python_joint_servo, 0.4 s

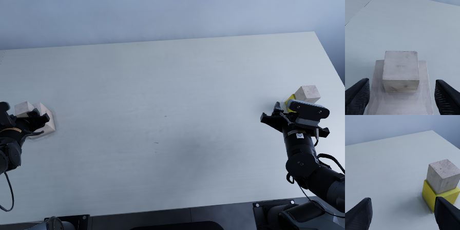R joints 16 64 -10 59 -37 -40, 280 -352 163, 86 -32 -39, -35 -94 1, 67. L joints 23 88 -24 8 -25 -5, 331 434 119, 78 29 -55, 35 -94 0, 70. Camera 8 3 694, 46 -3 -89, -7 -100 0
right.servo_j([0.277, 1.115, -0.174, 1.033, -0.652, -0.696])
right.gripper.move(0.067)
left.servo_j([0.406, 1.535, -0.414, 0.131, -0.437, -0.085])
left.gripper.move(0.070)

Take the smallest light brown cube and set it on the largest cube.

right.gripper.move(0.068)
left.servo_j([0.418, 1.259, -0.378, 0.325, -0.199, -0.275])
